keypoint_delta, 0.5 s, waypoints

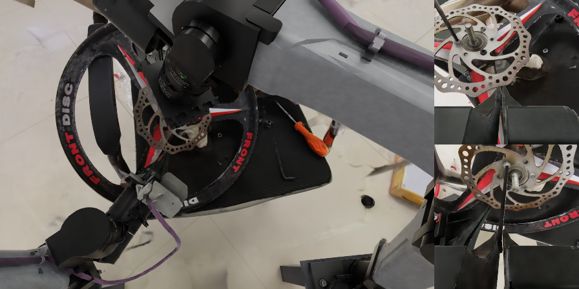R -47 360 215, -30 89 35, 86 8 51, 3. L -81 462 187, 49 5 87, 73 51 -44, 2. Camera 1044, 4 90 42, 100 -5 0

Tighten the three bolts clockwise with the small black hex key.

R499501502503500503495499498 L500500500503502498497497502
